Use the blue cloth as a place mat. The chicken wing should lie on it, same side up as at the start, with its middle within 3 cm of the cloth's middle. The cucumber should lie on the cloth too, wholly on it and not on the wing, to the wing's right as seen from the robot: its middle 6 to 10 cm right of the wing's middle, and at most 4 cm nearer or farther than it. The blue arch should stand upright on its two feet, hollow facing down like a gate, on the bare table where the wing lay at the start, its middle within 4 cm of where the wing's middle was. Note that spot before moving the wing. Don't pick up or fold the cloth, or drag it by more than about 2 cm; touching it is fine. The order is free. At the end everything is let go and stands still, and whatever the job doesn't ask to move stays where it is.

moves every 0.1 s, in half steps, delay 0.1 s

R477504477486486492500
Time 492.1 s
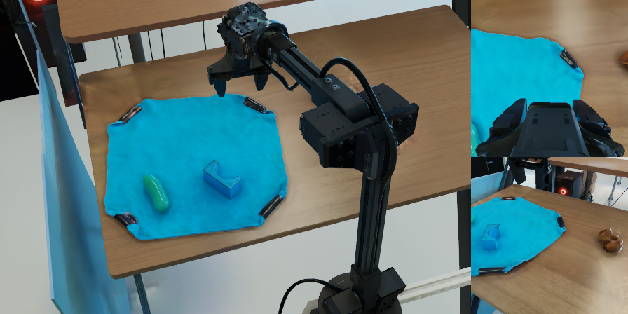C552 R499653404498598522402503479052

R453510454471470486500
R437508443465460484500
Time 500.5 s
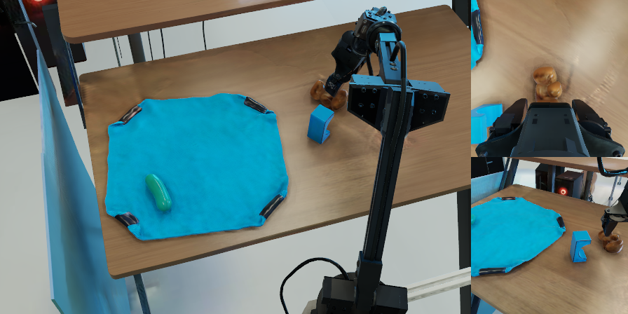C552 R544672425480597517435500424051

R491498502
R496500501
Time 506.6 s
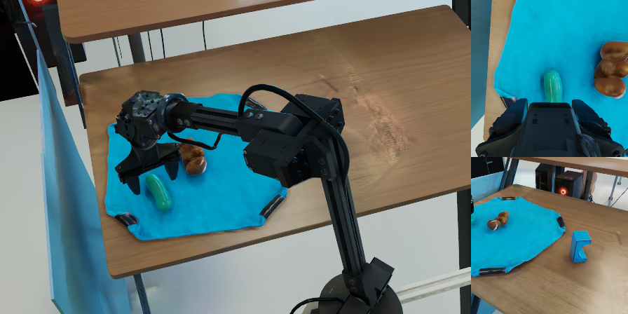C552 R465673371500600501412500453050

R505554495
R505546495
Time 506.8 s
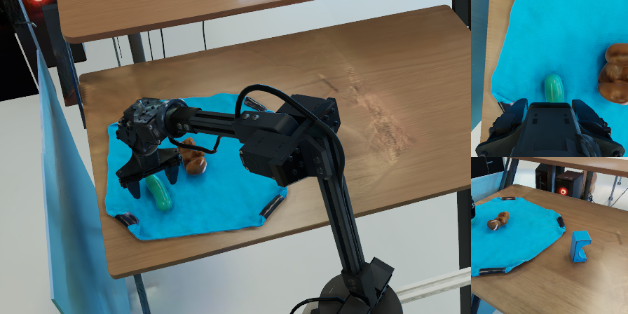C552 R464676371499600502412500453050

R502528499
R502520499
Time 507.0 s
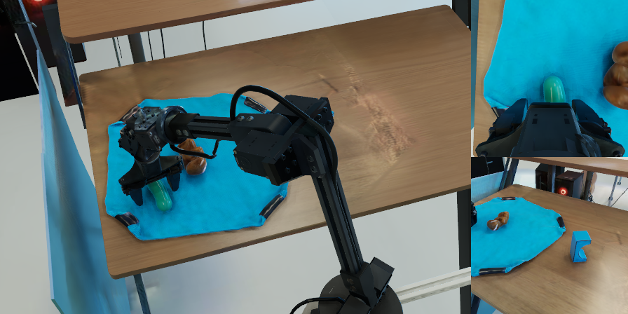C552 R465680371500600501412500453050

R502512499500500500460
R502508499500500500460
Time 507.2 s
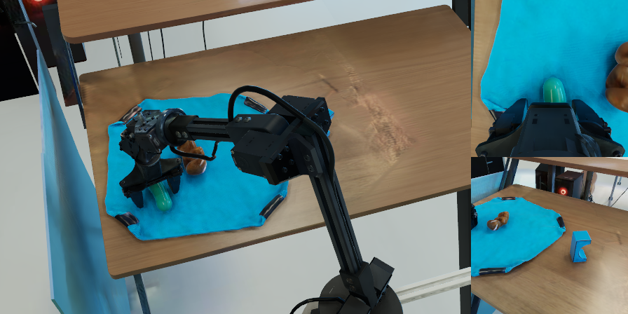C552 R465682371500600501412500453044

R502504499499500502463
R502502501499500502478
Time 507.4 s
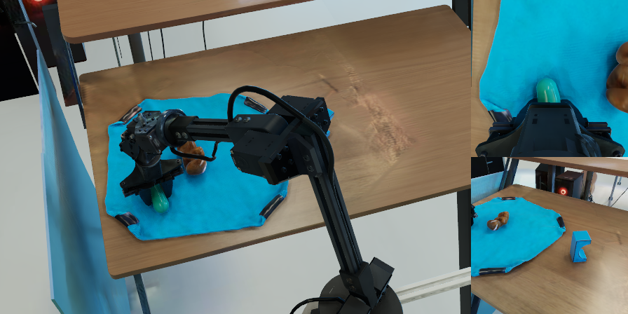C552 R465682371500600501412500453023

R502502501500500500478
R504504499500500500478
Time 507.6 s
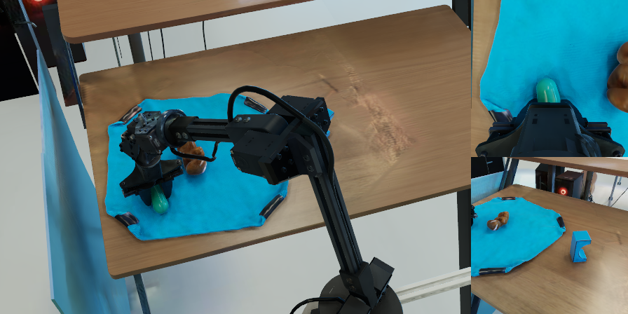C552 R465683371500600500411500454022

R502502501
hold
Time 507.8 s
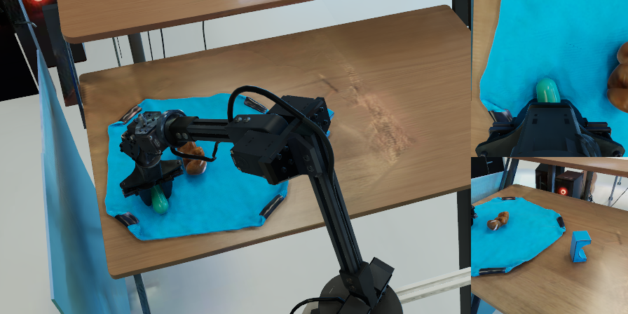C552 R465683371499600501411500454022

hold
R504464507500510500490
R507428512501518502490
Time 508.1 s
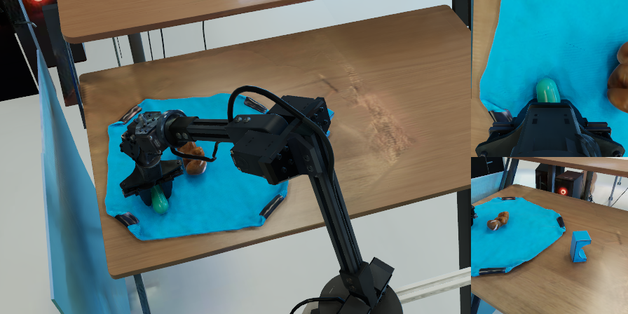C552 R465683370500600500411500454022

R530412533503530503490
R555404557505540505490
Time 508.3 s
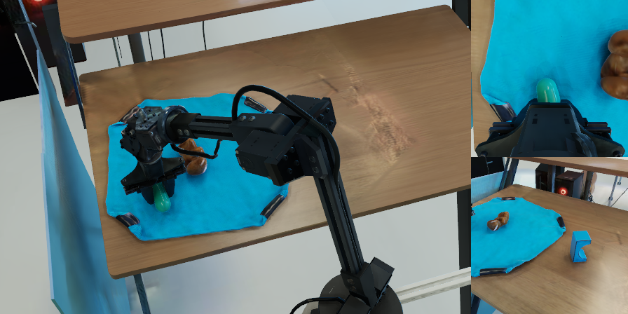C552 R467677370502600499409501459022

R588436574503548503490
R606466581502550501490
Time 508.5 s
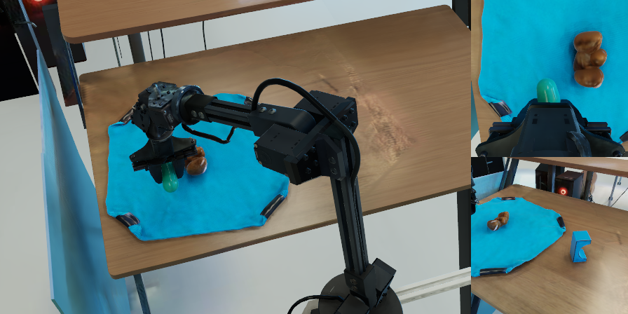C552 R471671373501600499405501468022

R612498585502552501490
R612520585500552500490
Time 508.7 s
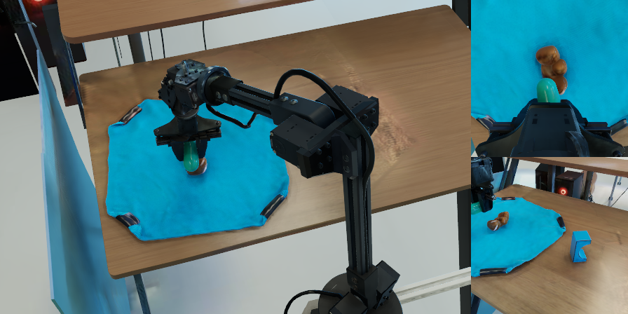C552 R482668383501600500401501487022

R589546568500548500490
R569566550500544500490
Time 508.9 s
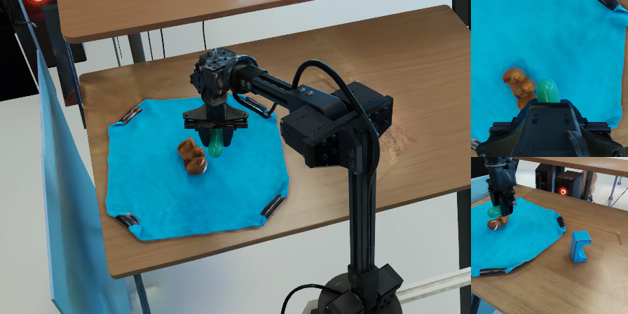C552 R491670390500600501400500503022

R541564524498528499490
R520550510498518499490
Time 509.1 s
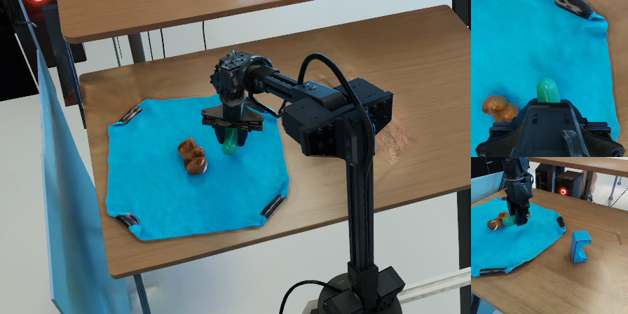C552 R497676394500600501401499516022

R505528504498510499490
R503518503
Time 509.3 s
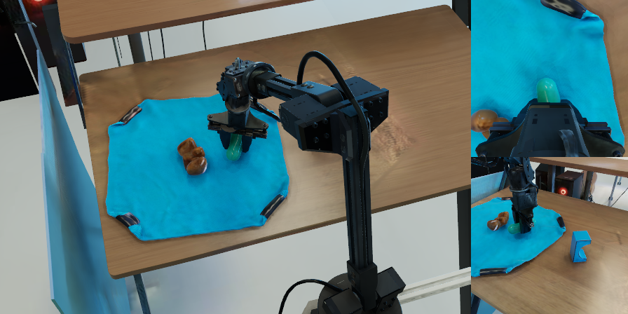C552 R498680395500600501402499520022

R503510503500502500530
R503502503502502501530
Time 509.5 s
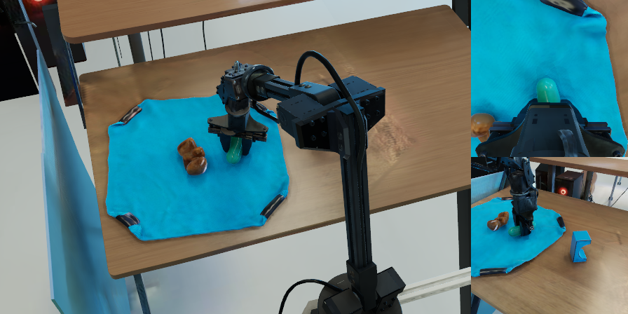C552 R498682395500600500402500520024

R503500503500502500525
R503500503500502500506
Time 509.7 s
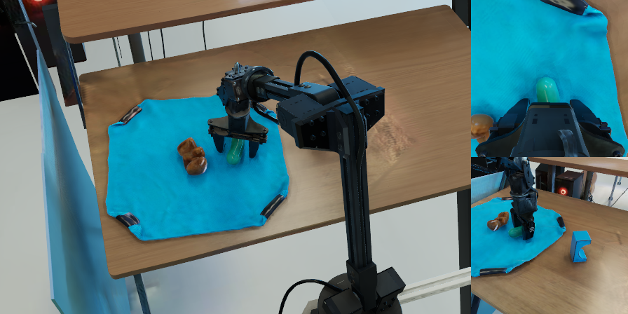C552 R498682395500600500402500521045

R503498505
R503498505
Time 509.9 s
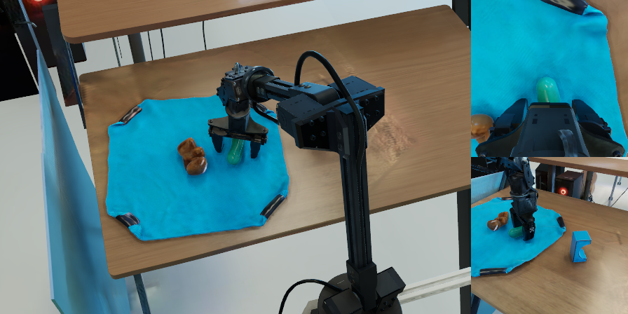C552 R498682394500600500402500521051

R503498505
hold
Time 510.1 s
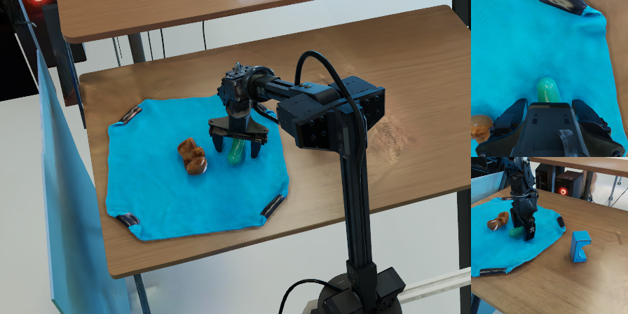C552 R498682395500600500402500521051

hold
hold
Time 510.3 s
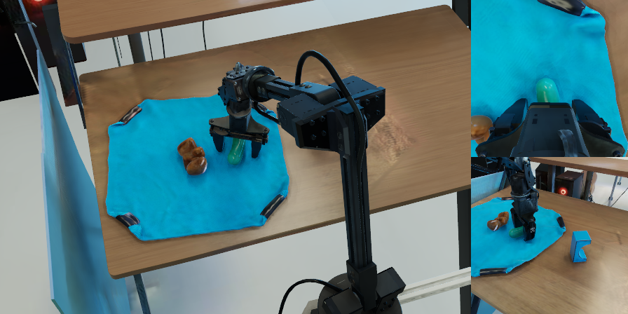C552 R499682395500600500402500521051

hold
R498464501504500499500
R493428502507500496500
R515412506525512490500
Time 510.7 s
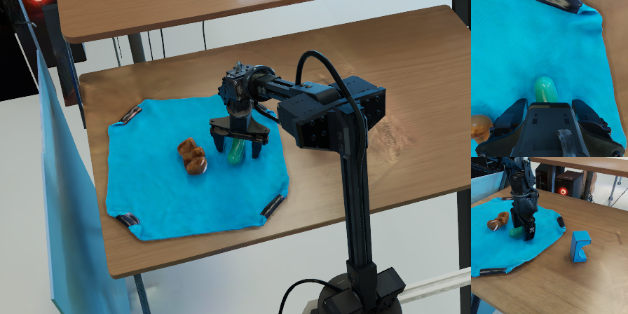C552 R499680394501600499403501523051

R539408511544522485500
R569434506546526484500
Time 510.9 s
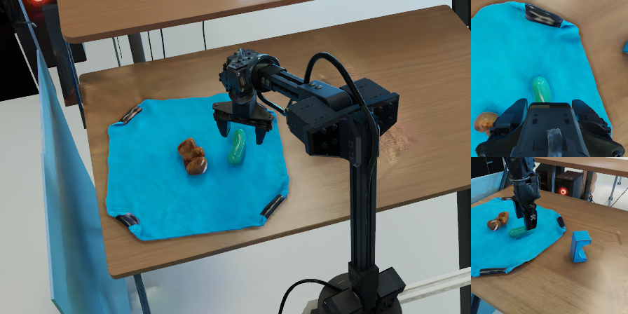C552 R501674396504600505404502529051

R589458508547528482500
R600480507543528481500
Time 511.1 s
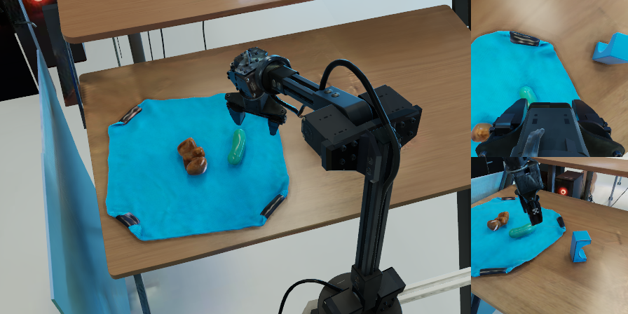C552 R507667396512597520408503539051

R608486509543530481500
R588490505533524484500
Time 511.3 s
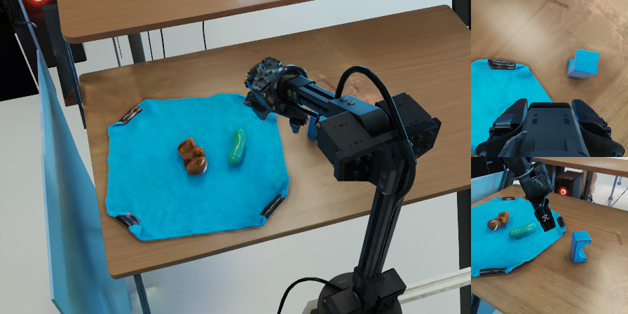C552 R519666398524590536415502552051

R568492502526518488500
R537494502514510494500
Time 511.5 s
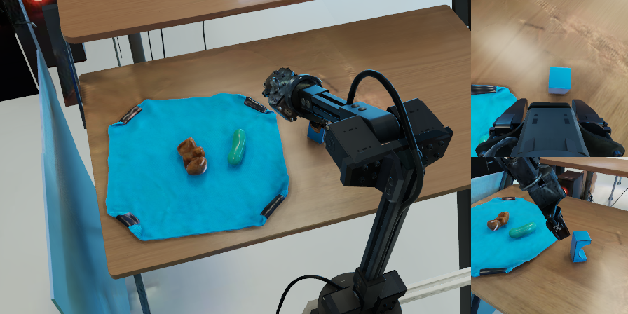C552 R528665398532584543419501559051

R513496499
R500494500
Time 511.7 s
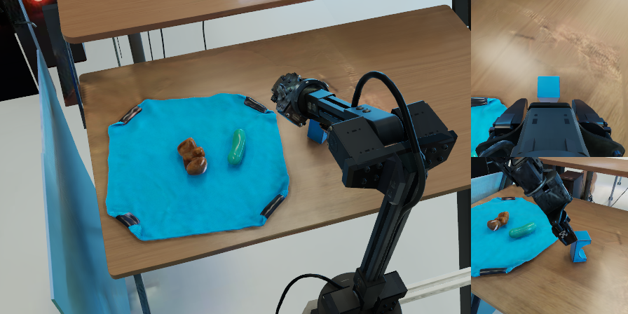C552 R531665398535582545421500562051

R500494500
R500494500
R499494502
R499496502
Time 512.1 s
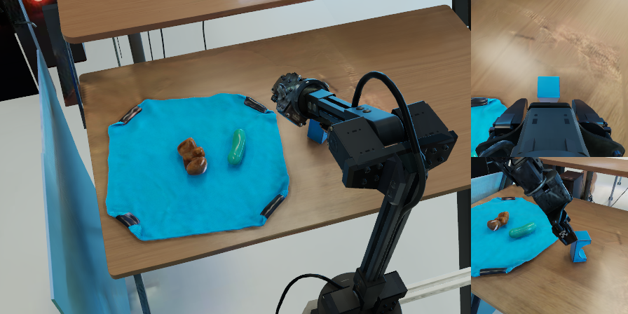C552 R531665398535582545422500562051

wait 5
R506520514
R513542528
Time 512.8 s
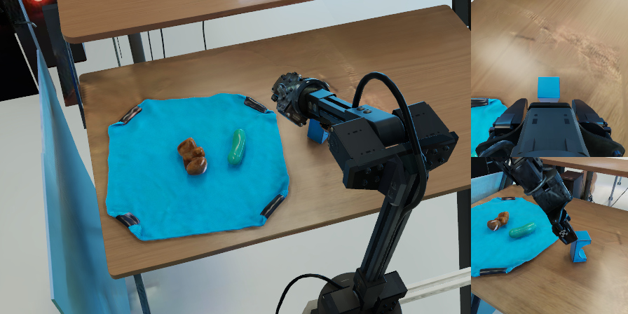C552 R531665399535582546421499561051

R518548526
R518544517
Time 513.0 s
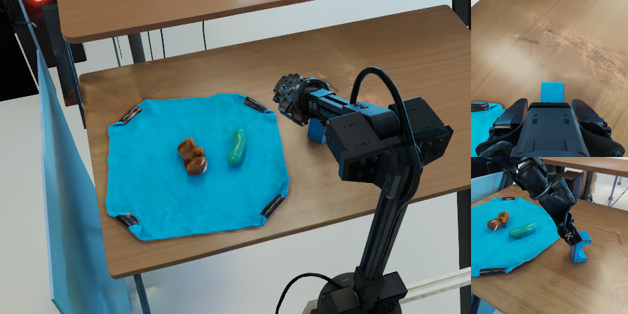C552 R532668401535581547420499560051

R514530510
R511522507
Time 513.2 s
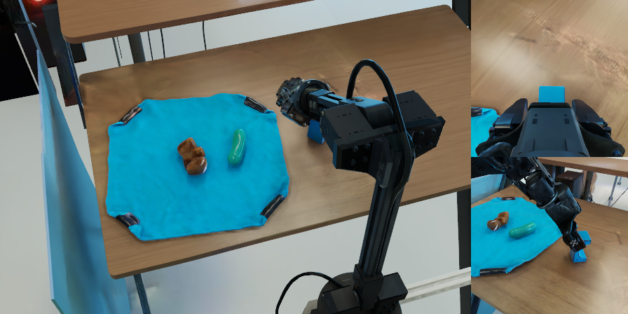C552 R533671403535581547421499561051

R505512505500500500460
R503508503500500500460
